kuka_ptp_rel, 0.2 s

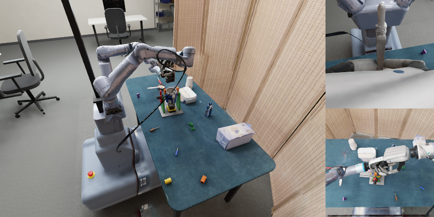R joints 110 -56 -62 -48 -99 104 101, 339 -53 431, -68 13 -72, 16 99 2, 9, tips -5 112 102, -24 126 131, -28 82 82, -48 88 81, -64 89 70. L joints -84 -86 18 -60 87 85 -119, 351 -52 387, -80 -53 29, 59 -79 19, 23, tips -17 108 105, -2 129 134, 8 89 66, 27 85 67, 45 85 61. Camera 66 -923 873, 24 73 -65, 95 -32 -1

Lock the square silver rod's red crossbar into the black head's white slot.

R: PTP_REL {A1 0.30, A2 0.37, A3 -0.29, A4 -1.80, A5 -0.06, A6 -0.61, A7 -0.90}
R: GRIP(0.0)
L: PTP_REL {A1 0.11, A2 0.10, A3 -0.13, A4 -0.62, A5 -0.28, A6 0.05, A7 0.95}
L: GRIP(0.0)
